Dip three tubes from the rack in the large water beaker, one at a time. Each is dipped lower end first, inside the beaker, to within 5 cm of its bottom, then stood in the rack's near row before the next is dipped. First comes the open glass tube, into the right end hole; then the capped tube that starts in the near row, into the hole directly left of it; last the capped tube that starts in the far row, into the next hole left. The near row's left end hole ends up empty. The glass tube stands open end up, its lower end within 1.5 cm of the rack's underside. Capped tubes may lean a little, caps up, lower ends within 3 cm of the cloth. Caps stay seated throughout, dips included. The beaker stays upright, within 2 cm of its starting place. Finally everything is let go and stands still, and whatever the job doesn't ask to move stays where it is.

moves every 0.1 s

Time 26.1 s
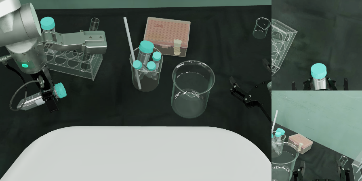C554 R562672381467509594588467534071e614649248 L456689379510599514530510405027e400611310

L501460502507497485490
L500472501505498489490
L500482501503499493490
L501492499501499497490
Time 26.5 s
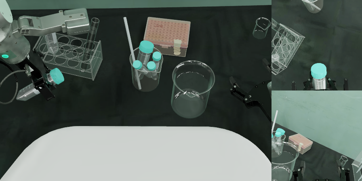C554 R562672381467509594588467534071e614649248 L456679379523595519534511407027e393610303

L500497500
hold
hold
hold
L505495499501500497490
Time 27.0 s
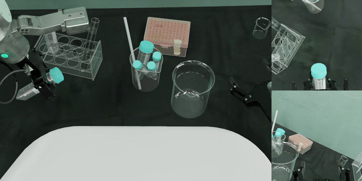C554 R562672381467509594588467534071e614649248 L456678379524595520535511407027e393610303

L510492497502499495490
L523486496504498492490
L535481495505498488490
L545480497505498487490
